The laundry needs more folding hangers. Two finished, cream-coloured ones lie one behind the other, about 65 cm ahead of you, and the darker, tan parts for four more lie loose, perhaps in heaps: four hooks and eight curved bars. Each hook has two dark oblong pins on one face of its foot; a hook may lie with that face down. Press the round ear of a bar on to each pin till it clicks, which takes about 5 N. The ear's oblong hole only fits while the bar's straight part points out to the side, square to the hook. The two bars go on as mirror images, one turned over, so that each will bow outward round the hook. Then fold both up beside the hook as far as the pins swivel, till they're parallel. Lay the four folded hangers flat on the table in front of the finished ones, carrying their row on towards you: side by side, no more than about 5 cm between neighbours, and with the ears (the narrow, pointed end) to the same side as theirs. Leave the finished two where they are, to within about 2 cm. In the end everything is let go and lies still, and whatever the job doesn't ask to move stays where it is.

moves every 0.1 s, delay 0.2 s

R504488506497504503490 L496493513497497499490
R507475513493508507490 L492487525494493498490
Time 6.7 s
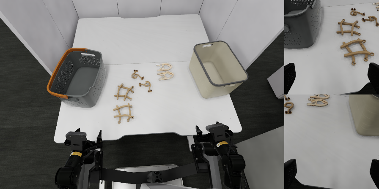C561 R582695313493557582598491515100 L437687304507553585600502491100

R508474514493509507495 L491485527495493497495
R509472519494510507500 L490483532496492497500
R511473524494511506500 L490485537495492497500
R513470529493512507500 L490485543494492498500
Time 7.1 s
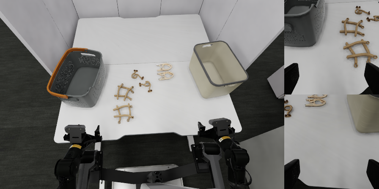C561 R583689316493563577600499510091 L435685310503558581600500496091

R510478522496509504500 L494488532497495498500
R510481526496510504500 L495492532497495499500
R510481532495510504500 L494496536496495499500
R510478539494511506500 L494497544495494499500
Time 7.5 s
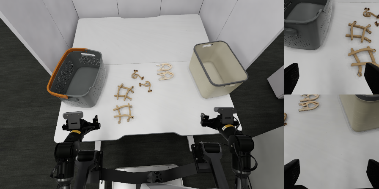C561 R586682323497569573600506498091 L432682320499564577600498504091

R507482530497508504500 L496496533497496499500
R504486532497507503500 L502499533498499499500
R499489536496505503500 L507503536497501499500
R495488544495504504500 L511506543496502499500
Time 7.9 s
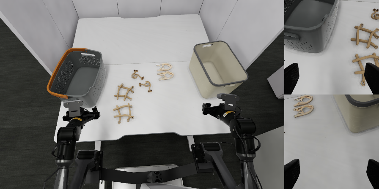C561 R587676332499574567599512488091 L430682331495569572600497510091

R497491534497503502500 L509503533
R494494534497502502500 L511505532498502499500
R490496536496501502500 L513509533498503500500
R487497543496501502500 L516513538497503500500
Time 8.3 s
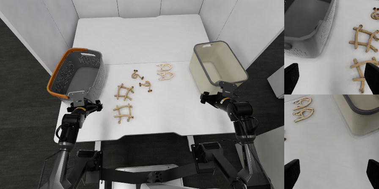C561 R585674344498578562597516483091 L432685342497573569600497508091

R490498534497501501500 L513509530
R488500533498501501500 L514510529498502499500
R485504536497501501500 L517514530498503499500
R482504540497502501500 L520518534497504499500
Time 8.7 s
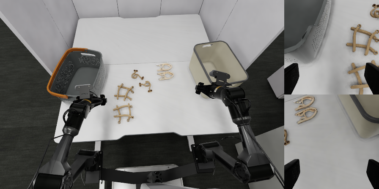C561 R581674354496582557597517481091 L436690351498576565600497506091

R487503532 L516513526498503500500
R485505530498501500500 L517515525498503500500
R482507532498501500500 L520518525498503500500
R477510536497501500500 L523523528498503499500
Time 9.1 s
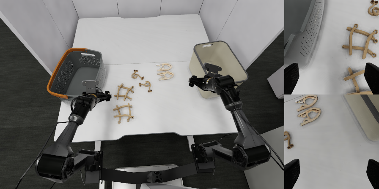C561 R575677364496585552596518479091 L440696360501579561600497503091

R483508529 L518517522
R482510527498501500500 L518519521499503500500
R480512528499501500500 L520522521498503500500
R475516532498501500500 L524528523497504500500
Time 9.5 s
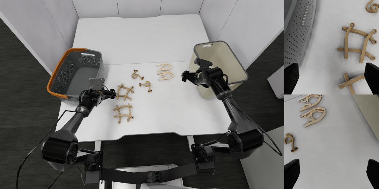C561 R568680373495587548596518477091 L445704366502581558600497500091

R481512525 L519521518498503499500
R480513523499501499500 L517522518498502500500
R477516524499501499500 L517525519498502500500
R473519527499501499500 L518531522497502501500
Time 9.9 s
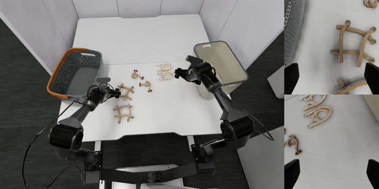C561 R560686380495589545595517476091 L451712372504584555600497497091

R480516521 L515524517
R479516520499501499500 L511524517498501501500
R477518520 L508526518497500501500
R472522522499501499500 L507530521496499502500
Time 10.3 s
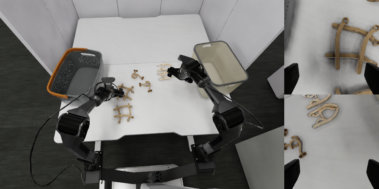C561 R552692386496591542595516474091 L454721377503586551600499496091

R479518517 L505523516497499502500
R478519516499500499500 L504512510
R476521516499501499500 L504504505
R472526517 L504500503
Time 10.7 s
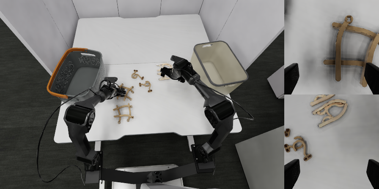C561 R544699391497592539595515473091 L455730382501588547600501497091

R479520513 L504500503
R479521512500500498500 L504500503
R476523512500500498500 L504500503
R472527512499501498500 L503500502
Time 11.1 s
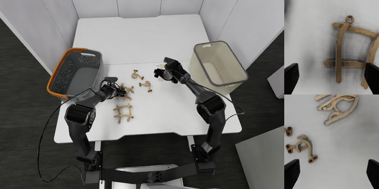C561 R536707394498593537595514472091 L455731382500588547600501497091

R478522509 L502500501
R479523507
R478525507500500498500
R476528507
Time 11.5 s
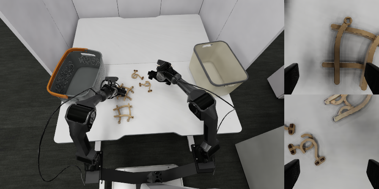C561 R528716396499594534595512471091 L456731383501588547600501497091

R479523506500500499500
R483520505
R486516505501500499500
R487514504
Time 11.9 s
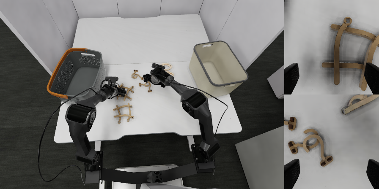C561 R521725396500595533595510470091 L456731383501588547600501497091

R489512504
R491510504501500499500
R493508504
R494507504
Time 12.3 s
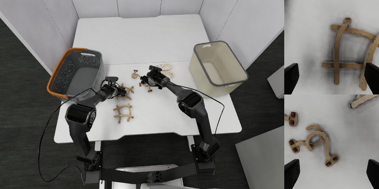C561 R517730396501595532595509470091 L456730383501588547600501497091

R494506503
R494506504
R495506504
R496504504
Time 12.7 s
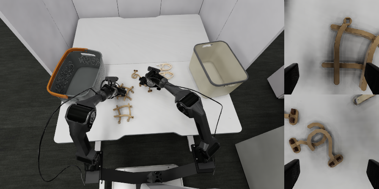C561 R515732396501595531595509469091 L456730383501588547600501497091

R498501504
R499500504
R499499504
R499499504
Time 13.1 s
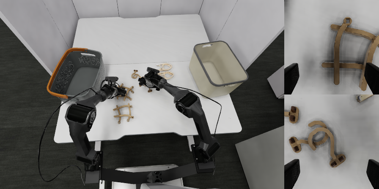C561 R514734396501595531595509469091 L456730383501588547600501497091

R500499504
R500499503
R500500502
hold
hold
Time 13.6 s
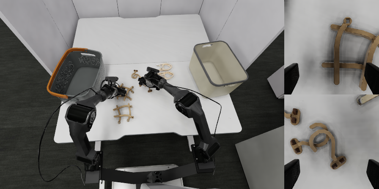C561 R514734397502594533595509470091 L456730383501588547600501497091

hold
hold
R500506504501500499460 L503504504502500501460
R500511509502500499460 L505507508503501502460
R501520512502500499460 L507512512504501503460
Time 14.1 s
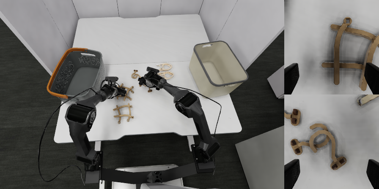C561 R514734397502594533595509470084 L456731383501588548600501497083

R502527512502500500470 L507513514505500503471
R503528510501500500482 L505519513504500502484
R503527508501500500494 L503523512503500501495
R505521505 L501522509
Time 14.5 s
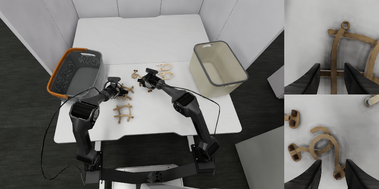C561 R512740400502593535595509471030 L458735387498586551600504496031

R505515503 L500520507
R505509501 L499513505
R505505500 L498508504
R505503500 L498503503
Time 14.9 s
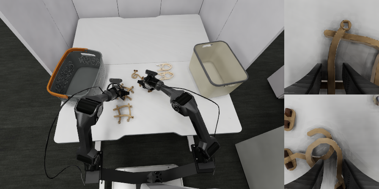C561 R512746402501593536595510472027 L459742389498585553600505495029

R505503500 L497501502
R506503499 L497500501
R505503499 L496500501
R505502499499501499474 L496500501
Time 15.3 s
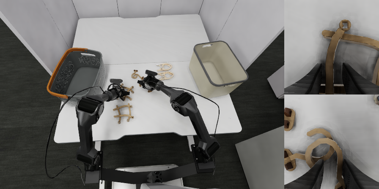C561 R512746402501593537595510471027 L459744390498585553600505495029

R504501499499501499474 L496500500
R503501499499501499488 L497500500
R502501499
R502501499
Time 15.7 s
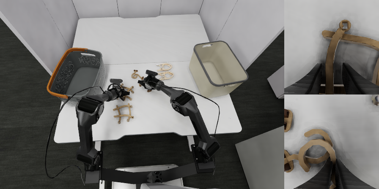C561 R513747402502593536595510471006 L459744390498585553600505495029

R502501499
L499500500500499501471
L499500500500499501471
L499500500500500501486
L499500500499500501491
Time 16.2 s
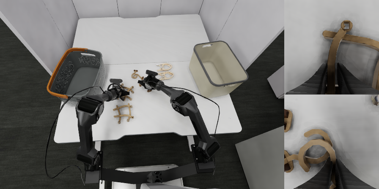C561 R513747402502593536595510471006 L459744390498585553600505496012

L499500500499500500491
L500500500500500500491
R500486500
R500471500
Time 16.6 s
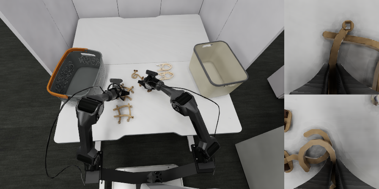C561 R513747402502593536595510471006 L459743390498585553600506495010

R499460496499494499496 L500486499
R494451493499488500496 L500472499
R491457489498482500496 L500459496499497498491
R490467486497479500496 L501450494500493494491
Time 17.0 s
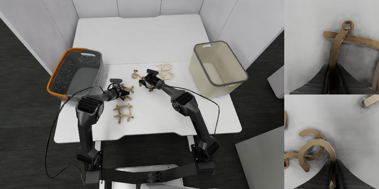C561 R516742400506594533596504472006 L459743390498585552600506496010

R491479489498484500496 L501461495500494494491
R491486486497483499496 L502468491500490490491
R492488483496480499496 L501471486499487487491
R492488480496477499496 L501469482498484484491
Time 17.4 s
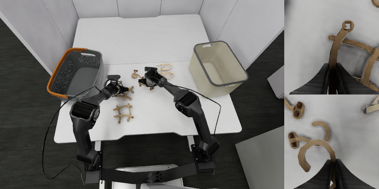C561 R515733397502595530600500490006 L458731388497586551600502502010

R492487479496475499496 L502469479498483482491
R492487479496475499496 L502470478498484482491
R491488479496475499496 L502471478498484481491
R490489478497475500496 L503471478498484481491
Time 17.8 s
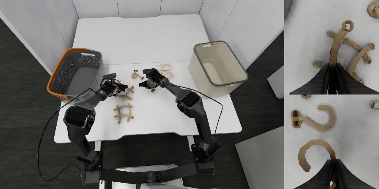C561 R515732391500597524599496514006 L459722383503587549597486519010

R490489477497474500496 L503470478498484480491
R489490477497474501496 L504470478498485479491
R489490478497474501496 L504470478498486479491
R489491477497474502496 L505470479499487478491
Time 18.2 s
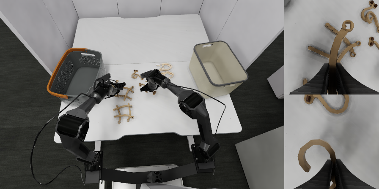C561 R516731385498598518592494540006 L460713376512587549588468535010

R490491476497474502496 L505470479499488478491
R490492477498474502496 L505469479500489478491
R490492477498474503496 L506469479500489478491
R490493477498475503496 L506469479501490478491
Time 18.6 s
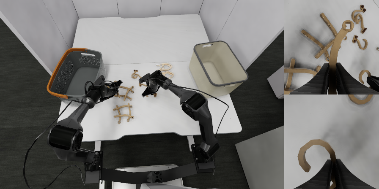C561 R516730378496599511577496564006 L462704369525583550571450549010

R489493477499475504496 L507469480502490478491
R489494477499475504496 L507468480503491477491
R489495478499474505496 L506467480503492477491
R489495479500474505496 L506467480503493477491
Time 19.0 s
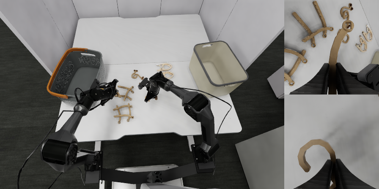C561 R516730371494600505557499582006 L464695363538575554550434556010

R488495479500474506496 L506467481504493477491
R488496479501474506496 L507467481505493477491
R488497479501475507496 L506467481505494477491
R489498479501475507496 L506466480506495477491
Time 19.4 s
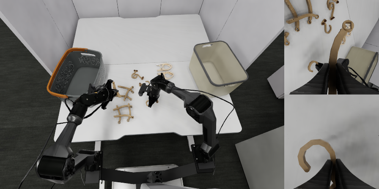C561 R516731363492600499532504595006 L466685357550562561527422557010

R489498479501475507496 L505466480507495477491
R489499479501475508496 L505466480507495477491
R489500478501475508496 L504466480508495477491
R489501478501475508496 L504465480509496477491
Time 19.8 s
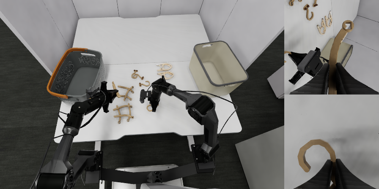C561 R516733356490599493505507600006 L467675351559544568502415553010

R490501478502475508496 L504466480509497477491
R490502479502475509496 L503476486507498484491
R490503479502476509496 L501486492504499492491
R490506479502476509496 L500494497502500497491
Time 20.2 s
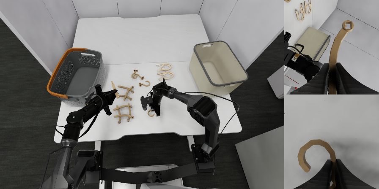C561 R517735349488599488477509597006 L469665345563523575478413545010

R490508479502476510496 L500497498
R490513483502481509496 L500498498
R490514488503486508496 L501498498
R490514493503491506496 L500498498
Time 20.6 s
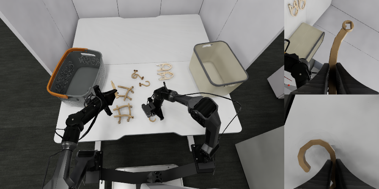C561 R517739342485597483452508587006 L469663345563519575474413543010

R491512495502494505496 L500499498
R492512497501497504496
R493510497501499503496
R493510499
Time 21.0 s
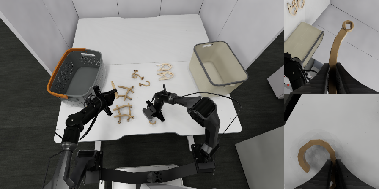C561 R516743340483597483442504581006 L469662344563518575474413542010

R493509499
R493509499
R493509499
R493506499
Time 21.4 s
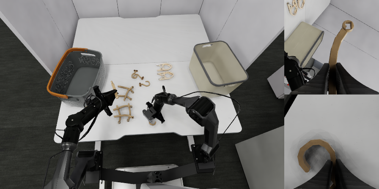C561 R516746339482597483441504581006 L469662344563518575474413542010

R493503499
R493502499
R494502498
R495502498
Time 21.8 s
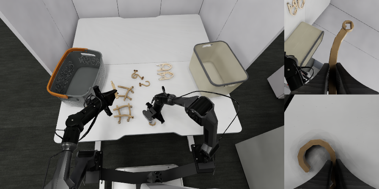C561 R516748339482597483441503581006 L469662344563518575474413542010

R497502498
R498502498
R498502499
R499502499
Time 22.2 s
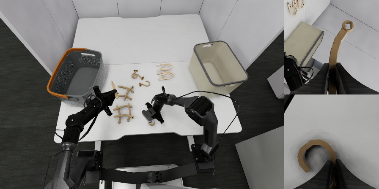C561 R515748339481597483442502581006 L469662344563517575474413542010

hold
hold
R500502499500500500522
R500502499500500500522
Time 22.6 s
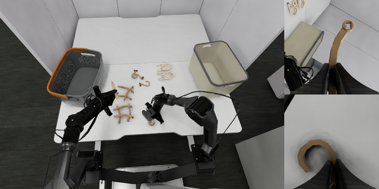C561 R515748339480597484442502581006 L469662344563518575474413542010

R501502498499499500515
R504502495497499498500
R504502494497499498500
R504502494497499498500
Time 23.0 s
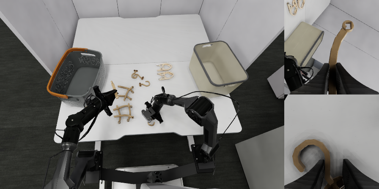C561 R513748341478597486442498582025 L469662344563518575474413542010

R504502495497499498500
R504502495497500498500
R504502494497500498500
R504487495497500498500
R504473495497500498500
R499462497496506501508
R491453505497513505508
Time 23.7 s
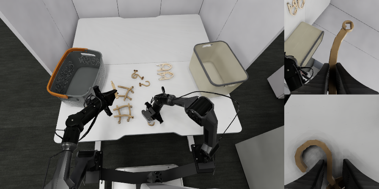C561 R514747339479597484442501581026 L469662344563518575474413542010

R486455510497519507500
R484460510495522508500
R483464511494523509500
R483464511493523509500
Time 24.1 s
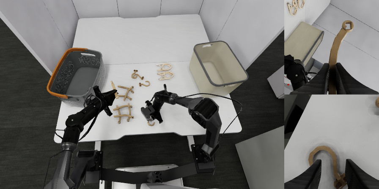C561 R512738337476595481452506587033 L469662344563517575474413542010

R483463511493523510500
R483462511492523510500
R484461511492523510500
R484461512492522510500
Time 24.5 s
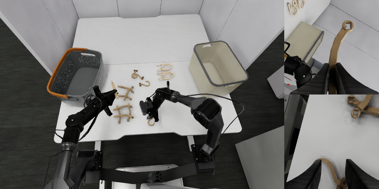C561 R507731339465591479474512596033 L469662344563517575474413542010

R484461511491522510500
R484460511491521510500
R484460511490521511500
R484459511490521511500
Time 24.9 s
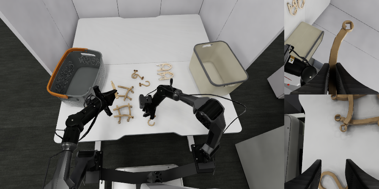C561 R502724340453586479496522597033 L469662344563517575474413542010

R485458511489521511500
R485458511489520511500
R485457511489519511500
R485457511489519511500
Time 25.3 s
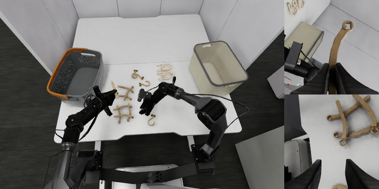C561 R497716342442579479516536592033 L469662344563517575474413542009

R486456511488519511500
R486456511488518512500
R487455511487518512500
R487455511487517512500
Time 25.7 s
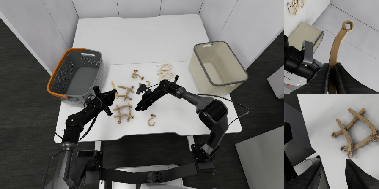C561 R492709344432571481531551580033 L469662344563517575474413542009

R487454511487517513500
R488453510487516513500
R488453511486516513500
R489453512486516513500
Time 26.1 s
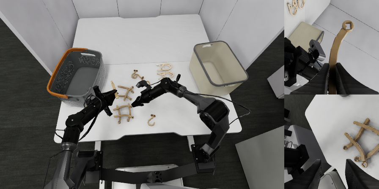C561 R487700345423561483540567562033 L469662344563517575474413542009

R489452512486515513500
R489452512486515514500
R490451512486514514500
R490451512486514514500
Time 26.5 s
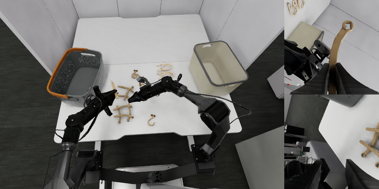C561 R483692347415550486541581540033 L469662344563517575474413542009

R490450511486513514500
R491450511485513514500
R495459509491509511500
R495460506492507511500
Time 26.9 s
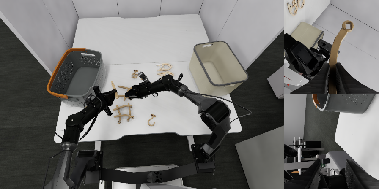C561 R479683350408539491537591517033 L469662344563517575474413542009

R495461505493506511500
R495460505493506511500
R498466504496504508500
R499468503497504507500
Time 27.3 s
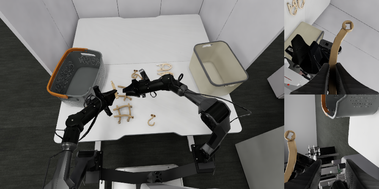C561 R477677352405530494530595500033 L469662344563517575474413542009

R499470503498503507500
R499469503498503508500
R499468503498503508500
R499469503498503508500
